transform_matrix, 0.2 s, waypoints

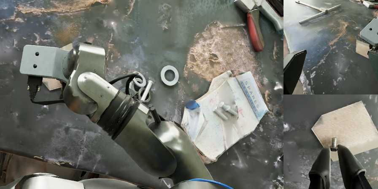R 208 145 16, -1 2 -100, 99 16 -1, 10. L 162 341 136, 83 -48 -28, -49 -87 4, 82. Camera 72 245 705, 21 -34 -92, 27 -88 39
right matrix: -0.160 0.987 -0.011 0.208 0.987 0.160 0.018 0.145 0.019 -0.008 -1.000 0.016; gripper: 0.010
left matrix: 0.262 -0.494 0.829 0.162 -0.105 -0.869 -0.484 0.341 0.959 0.040 -0.279 0.136; gripper: 0.082

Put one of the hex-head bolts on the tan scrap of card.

right matrix: -0.157 0.988 0.007 0.214 0.988 0.157 0.012 0.143 0.010 0.009 -1.000 0.017; gripper: 0.000
left matrix: 0.261 -0.495 0.829 0.162 -0.105 -0.868 -0.486 0.341 0.960 0.040 -0.278 0.136
